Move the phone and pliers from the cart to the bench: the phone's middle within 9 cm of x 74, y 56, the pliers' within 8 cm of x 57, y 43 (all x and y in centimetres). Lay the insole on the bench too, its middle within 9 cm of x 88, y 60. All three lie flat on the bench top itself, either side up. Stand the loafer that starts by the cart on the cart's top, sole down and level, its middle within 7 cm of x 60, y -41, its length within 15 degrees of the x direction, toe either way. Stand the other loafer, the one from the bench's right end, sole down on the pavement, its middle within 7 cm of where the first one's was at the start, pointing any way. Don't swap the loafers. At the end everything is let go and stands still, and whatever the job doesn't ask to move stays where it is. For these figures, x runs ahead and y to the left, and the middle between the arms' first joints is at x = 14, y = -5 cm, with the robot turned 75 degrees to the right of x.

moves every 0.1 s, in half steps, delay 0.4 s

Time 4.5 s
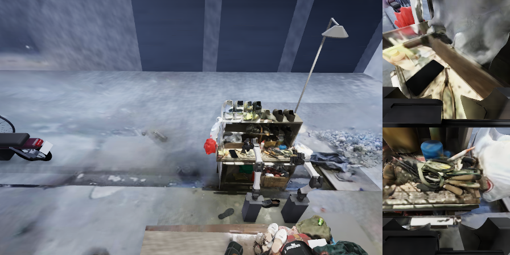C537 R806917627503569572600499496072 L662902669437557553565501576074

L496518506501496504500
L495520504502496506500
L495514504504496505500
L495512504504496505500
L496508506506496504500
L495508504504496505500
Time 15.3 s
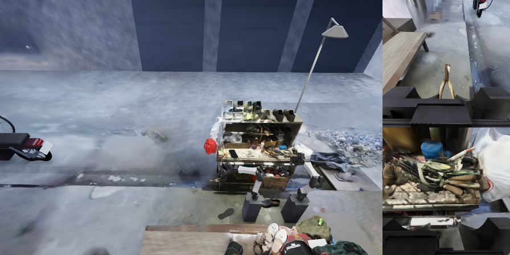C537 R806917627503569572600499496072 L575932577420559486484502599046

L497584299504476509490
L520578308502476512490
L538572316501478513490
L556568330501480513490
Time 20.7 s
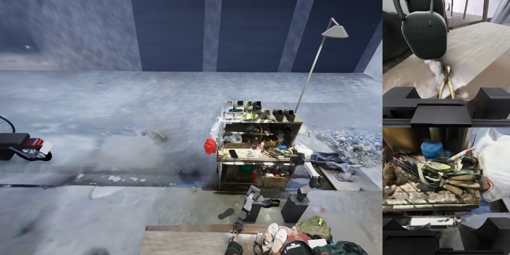C537 R806917627503569572600499496072 L607987461447548430420499560046

L504508505
L504508505
L506508504
L503504503
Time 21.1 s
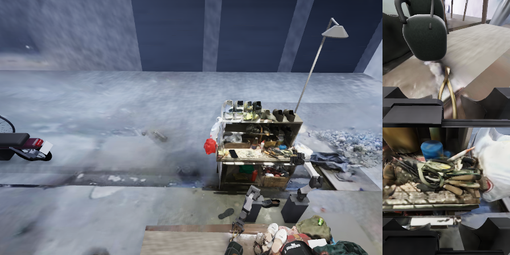C537 R806917627503569572600499496072 L607986461447547429420499560074

hold
hold
hold
L502468499
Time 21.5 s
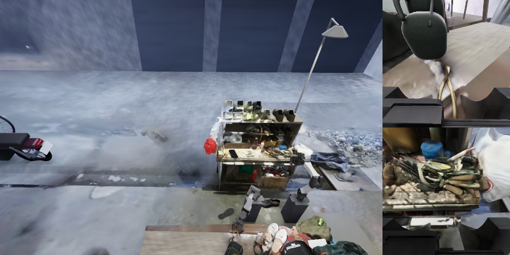C537 R806917627503569572600499496072 L607987461447548430420499560074

L502438499
L499426498
L497434499
L485466527504508494500
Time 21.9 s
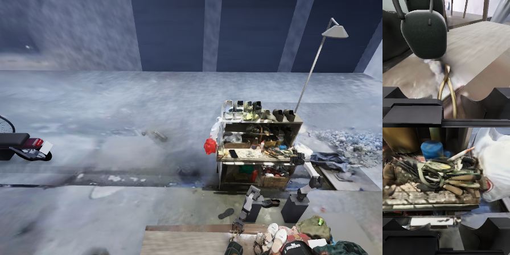C537 R806917627503569572600499496072 L607987461447549431420499560074

L475490557512516487500
L464494572513520484500
L460486580511524483500
L464480578511524483500
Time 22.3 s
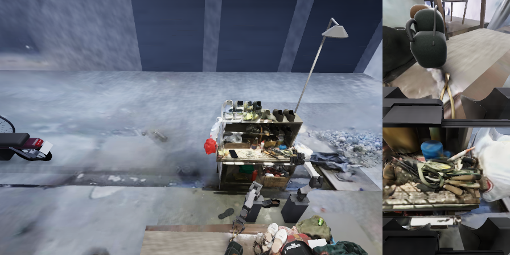C537 R806917627503569572600499496072 L606974460446546429420499560074

L472480577509522484500
L479480579510522481500
L485482583510522481500
L490482583510522481500
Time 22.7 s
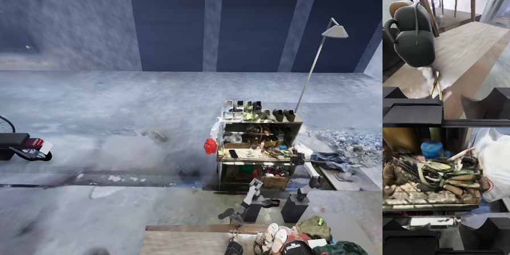C537 R806917627503569572600499496072 L600972471442553438427501569074

L494480584507522480500
L499480586507524480500
L502480583507524480500
L505480584505524481500
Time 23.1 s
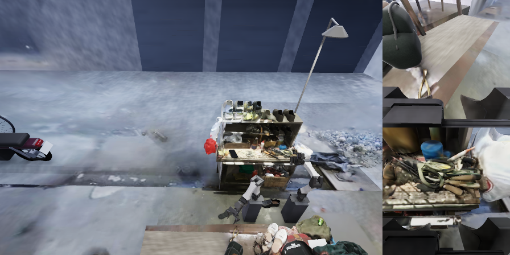C537 R806917627503569572600499496072 L596967484439560449437503578074

L507478585505524481500
L509478584504524481500
L511476584504524481500
L512474581502524482500
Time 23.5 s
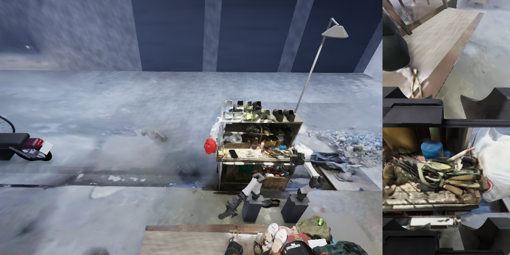C537 R806917627503569572600499496072 L594962497437566459449504586074

L513474577502524482500
L513472578500526483500
L515470578501526485500
L515472576499526486500
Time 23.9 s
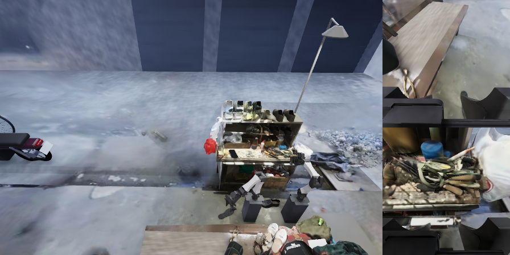C537 R806917627503569572600499496072 L594957511437572470463506593074

L515470576499526486500
L515468576499526487500
L514468574498526488500
L516466573498526490500
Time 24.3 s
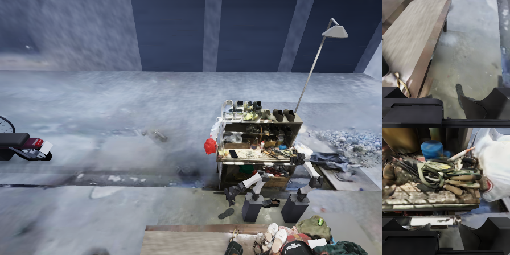C537 R806917627503569572600499496072 L595952525438576481478507597074

L514464574496528491500
L513464572496526491500
L513464572497528493500
L513464572496528495500
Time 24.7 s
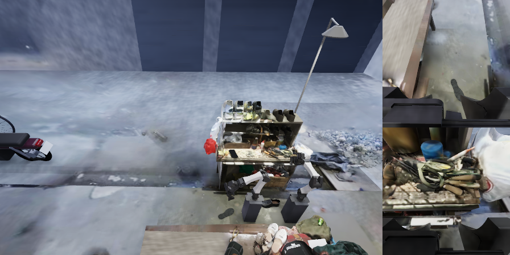C537 R806917627503569572600499496072 L597946538440580491495507600074

L514466570496526495500
L515464571497528497500
L515460571497526497500
L514462570497526499500
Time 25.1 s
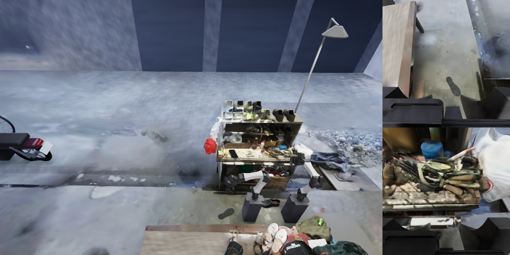C537 R806917627503569572600499496072 L599940551442582500511508599074

L517462571497526499500
L519466572497528499500
L519470570497526499500
L519470570498528501500
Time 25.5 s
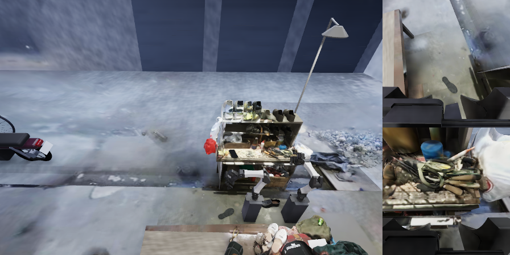C537 R806917627503569572600499496072 L601933563444582510528508596074

L519472572499528503500
L519474572499526503500
L518474574501526502500
L518472574501526504500
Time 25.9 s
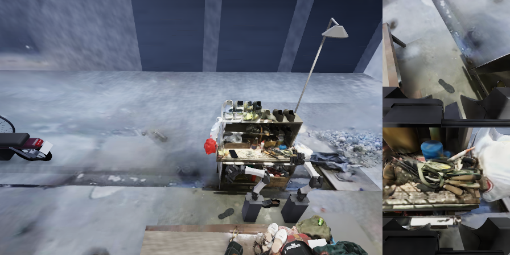C537 R806917627503569572600499496072 L605926576445581519543508590074

L516474573501526504500
L521474576502526506500
L522474577504526505500
L522476577505526507500
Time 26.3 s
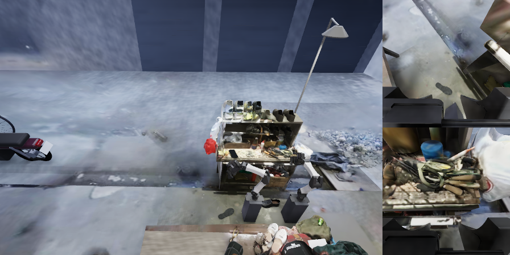C537 R806917627503569572600499496072 L610920587447580529557509582074

L522476579505526507500
L523476581507526506500
L523476581507526506500
L524476583507526508500
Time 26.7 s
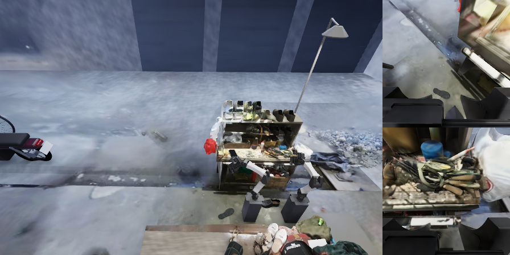C537 R806917627503569572600499496072 L614914599449577539568509573074

L527476586507526508500
L528478588509526507500
L525478591510526509500
L525478593512526508500
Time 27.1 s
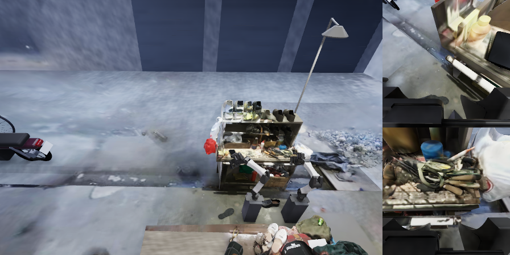C537 R806917627503569572600499496072 L620908610452573548578510562074

L524478596512524508500
L527480601513524510500
L527482603514524509500
L527484601514524509500
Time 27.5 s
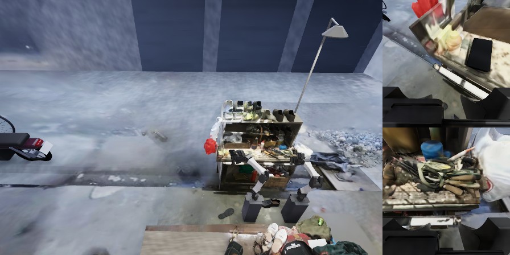C537 R806917627503569572600499496072 L626904620457570557586511551074

L525484602514522509500
L527484603515522511500
L529484602514522509500
L524492605514518508500
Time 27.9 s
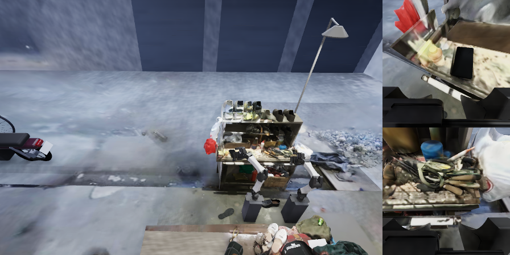C537 R806917627503569572600499496072 L633901633463567565591512539074

L512496603514514508500
L505502597511510506500
L501504575508508505500
L495506564508504503500
